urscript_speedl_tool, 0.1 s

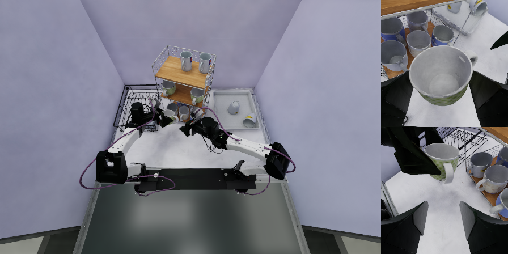R -40 712 422, -79 19 59, 62 23 75, 58. L -149 732 501, 83 23 51, 56 -19 -81, 84. Camera 956, -1 87 50, 100 1 0

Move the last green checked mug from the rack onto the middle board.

speedl(in_tool([-0.021, 0.006, 0.010, 0.00, -0.08, 0.03]), a=5) # right
rq_move(92) # right
speedl(in_tool([-0.007, 0.020, 0.016, -0.08, 0.01, -0.02]), a=5) # left
rq_move(134) # left
